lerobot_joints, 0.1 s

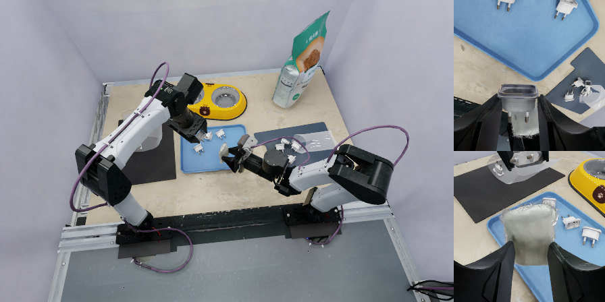R joints 55 77 12 65 1 -1, 213 -10 144, 59 80 -1, 80 -59 1, 34. L joints -37 95 93 -72 -4 -83, 271 74 196, 25 -11 -96, 69 -67 26, 36. Camera -190 12 889, 49 -3 -87, -10 -99 -2
{"right_j1.pos": 55.4, "right_j2.pos": 77.4, "right_j3.pos": 12.1, "right_j4.pos": 64.9, "right_j5.pos": 0.9, "right_j6.pos": -0.7, "right_grip.pos": 40, "left_j1.pos": -36.8, "left_j2.pos": 94.8, "left_j3.pos": 93.1, "left_j4.pos": -72.1, "left_j5.pos": -4.0, "left_j6.pos": -82.7, "left_grip.pos": 42}

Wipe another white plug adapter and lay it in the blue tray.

{"right_j1.pos": 55.4, "right_j2.pos": 77.4, "right_j3.pos": 12.1, "right_j4.pos": 64.9, "right_j5.pos": 0.9, "right_j6.pos": -0.7, "right_grip.pos": 0, "left_j1.pos": -41.1, "left_j2.pos": 101.1, "left_j3.pos": 101.4, "left_j4.pos": -79.8, "left_j5.pos": 4.2, "left_j6.pos": -95.7, "left_grip.pos": 0}
